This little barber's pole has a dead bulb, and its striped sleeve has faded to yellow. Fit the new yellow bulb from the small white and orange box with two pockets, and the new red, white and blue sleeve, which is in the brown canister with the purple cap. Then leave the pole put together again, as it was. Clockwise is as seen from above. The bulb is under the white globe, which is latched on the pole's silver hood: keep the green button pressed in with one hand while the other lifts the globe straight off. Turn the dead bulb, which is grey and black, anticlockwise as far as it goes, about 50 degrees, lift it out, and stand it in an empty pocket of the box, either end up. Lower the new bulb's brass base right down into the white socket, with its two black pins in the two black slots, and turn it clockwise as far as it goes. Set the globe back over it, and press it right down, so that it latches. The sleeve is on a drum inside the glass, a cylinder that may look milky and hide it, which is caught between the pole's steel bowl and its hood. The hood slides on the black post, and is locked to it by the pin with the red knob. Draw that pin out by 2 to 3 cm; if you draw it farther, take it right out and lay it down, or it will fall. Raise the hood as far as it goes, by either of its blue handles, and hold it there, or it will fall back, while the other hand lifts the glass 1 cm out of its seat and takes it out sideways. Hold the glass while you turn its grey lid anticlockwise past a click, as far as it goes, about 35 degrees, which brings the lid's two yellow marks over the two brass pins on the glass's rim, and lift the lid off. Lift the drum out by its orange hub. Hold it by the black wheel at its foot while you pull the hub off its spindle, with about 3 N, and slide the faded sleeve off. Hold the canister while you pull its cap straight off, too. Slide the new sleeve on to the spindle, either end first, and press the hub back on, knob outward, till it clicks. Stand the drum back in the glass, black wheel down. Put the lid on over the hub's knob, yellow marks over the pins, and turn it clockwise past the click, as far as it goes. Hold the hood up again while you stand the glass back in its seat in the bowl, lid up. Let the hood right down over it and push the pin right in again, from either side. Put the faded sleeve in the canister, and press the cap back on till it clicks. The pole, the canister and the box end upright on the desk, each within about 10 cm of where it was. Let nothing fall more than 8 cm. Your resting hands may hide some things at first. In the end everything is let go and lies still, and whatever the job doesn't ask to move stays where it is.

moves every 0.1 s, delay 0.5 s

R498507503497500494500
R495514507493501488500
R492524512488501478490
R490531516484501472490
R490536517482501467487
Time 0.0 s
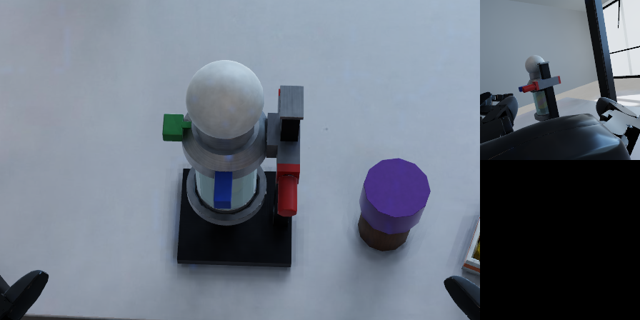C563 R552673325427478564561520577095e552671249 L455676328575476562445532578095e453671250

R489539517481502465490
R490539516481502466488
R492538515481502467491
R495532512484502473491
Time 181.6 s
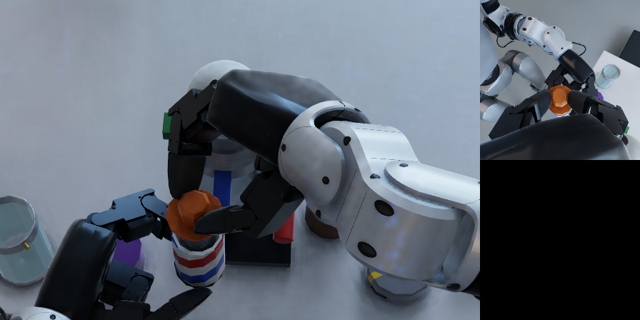C563 R497645320447578467451504587018e556621294 L493674319598516507493502600034e463673253

R500508499
R500509499
R500508499
R500508499
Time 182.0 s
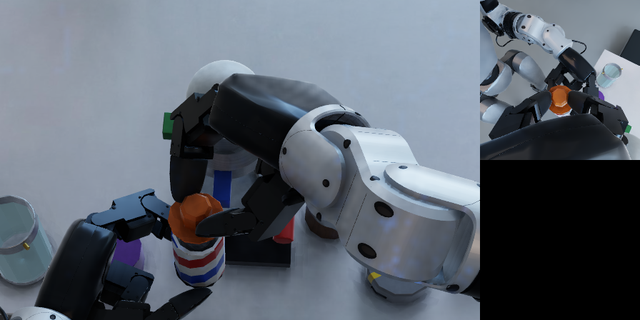C563 R497647320447578467451504587018e556622294 L493674319598516507493502600034e463673253

R500509499
R500509499
R500508499
R500509498
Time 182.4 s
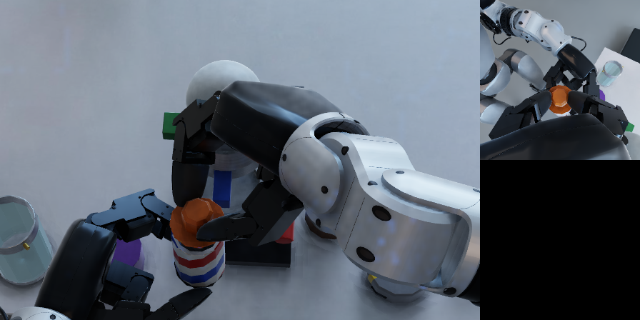C563 R497650321447578467452504588018e556624294 L493674319598516507493502600034e463673253

R501509498
R501506498
R501505498
R501504498
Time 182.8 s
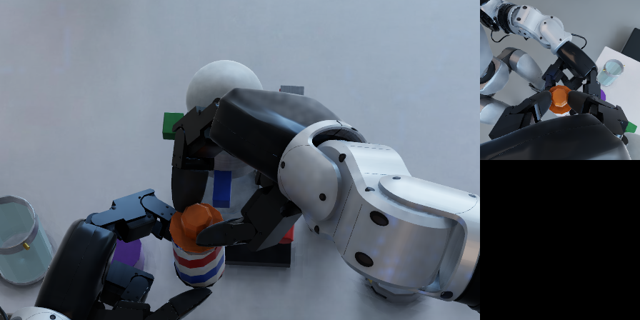C563 R497652321447578467452503588018e556625294 L493674319598516507493502600034e462673253

R501504498
R501504498
R501504498
R501504498
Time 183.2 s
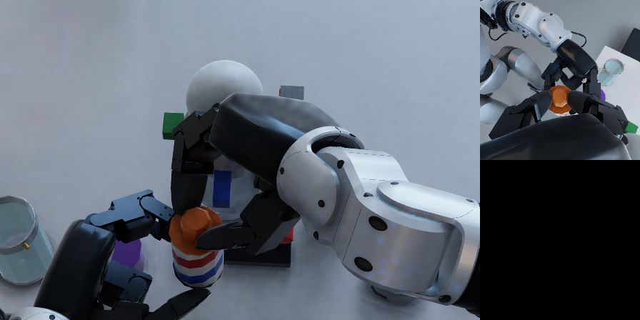C563 R497653321446578468452503587018e556626294 L493674319598517507492502600034e462673253

R501503498 L501498500
R500500500500500500490 L501498500
L501498500
L501498500
L501498500
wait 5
L501499500501501499514
L501499500501501499509
L501499500500501499506
L500501500
L499503500
L499503500
L498503500499499501522
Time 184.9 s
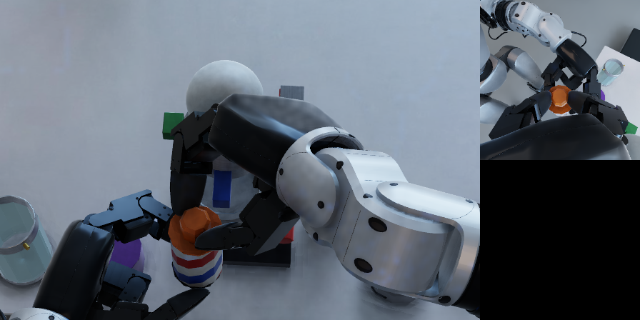C563 R497653321446578468451502587018e556626294 L493674320598517507492501600035e462673253

L498503500499499501522
R499498500 L489502499498499501519
R498497500 L479501498498499501514
R499497500 L461501499499496501512
